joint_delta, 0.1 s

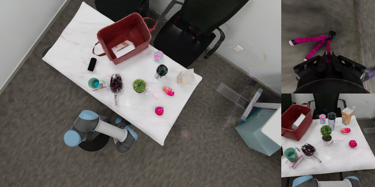R joints -200 33 80 -185 -70 -181, 287 126 -671, -16 43 -89, 41 85 33, 8. Camera 401 364 1154, 0 4 -100, 98 21 1

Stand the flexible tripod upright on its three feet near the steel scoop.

R500500500500500500492
